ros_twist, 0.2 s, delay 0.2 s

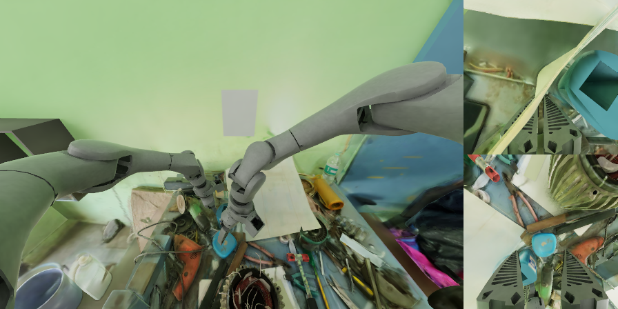R 392 35 132, 14 14 -98, -71 70 0, 111. L 575 126 17, 10 -22 -97, -90 -43 0, 11. Base. Camera 53 25 702, 86 1 -51, 1 -100 -1

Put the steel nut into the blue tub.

right_twist: {linear: {x: 0.000, y: 0.000, z: 0.000}, angular: {x: 0.00, y: 0.00, z: 0.00}}
right_gripper: {position: 0.112}
left_twist: {linear: {x: -0.014, y: 0.028, z: 0.126}, angular: {x: 0.00, y: 0.00, z: 0.00}}
left_gripper: {position: 0.005}
cmd_vel: {linear: {x: 0.000, y: 0.000}, angular: {z: 0.00}}
